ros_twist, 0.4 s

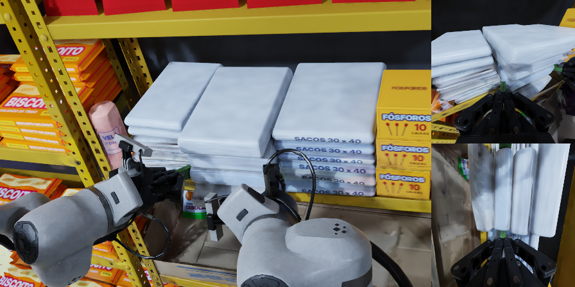R 450 -5 362, 94 16 -31, 31 5 95, 0. L 463 180 361, 83 -44 -35, -46 -89 1, 0. Camera -250 -218 1056, 71 32 -62, 24 -95 -21

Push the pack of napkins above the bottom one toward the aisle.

right_twist: {linear: {x: -0.036, y: 0.003, z: 0.000}, angular: {x: 0.00, y: 0.00, z: 0.00}}
right_gripper: {position: 0.000}
left_twist: {linear: {x: -0.036, y: 0.004, z: 0.001}, angular: {x: 0.00, y: 0.00, z: 0.00}}
left_gripper: {position: 0.000}
